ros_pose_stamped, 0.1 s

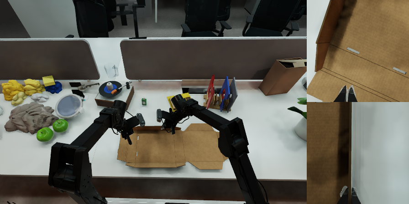R 427 43 39, -3 59 -81, 100 2 -2, 3. L 351 216 97, 23 -23 -95, -91 -40 -12, 0. Camera -66 76 819, 66 3 -75, 2 -100 -2
right_pose: {position: {x: 0.4268, y: 0.0433, z: 0.0390}, orientation: {x: -0.669, y: -0.676, z: -0.208, w: 0.229}}
right_gripper: {position: 0.0026}
left_pose: {position: {x: 0.3514, y: 0.2163, z: 0.0967}, orientation: {x: 0.821, y: -0.547, z: 0.160, w: 0.032}}
left_gripper: {position: 0.0000}

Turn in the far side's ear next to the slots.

right_pose: {position: {x: 0.4271, y: 0.0416, z: 0.0371}, orientation: {x: -0.672, y: -0.676, z: -0.202, w: 0.226}}
right_gripper: {position: 0.0000}
left_pose: {position: {x: 0.3935, y: 0.2176, z: 0.0990}, orientation: {x: 0.829, y: -0.512, z: 0.219, w: 0.035}}
